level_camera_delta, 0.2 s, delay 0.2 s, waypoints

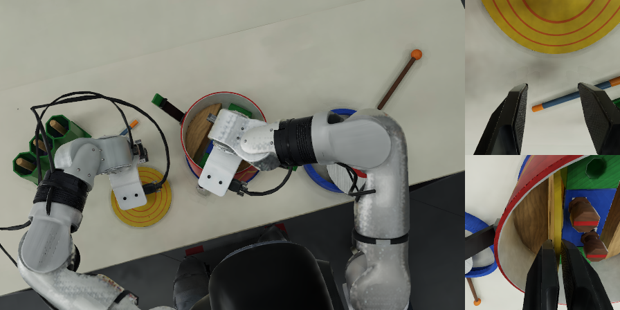R 14 816 201, 7 99 15, -89 -1 46, 5. L -193 886 191, -5 98 19, -97 0 -26, 41. Camera 932, 0 98 22, 100 0 0

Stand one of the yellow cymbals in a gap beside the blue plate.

R500504500501499499495 L501500500500500500501
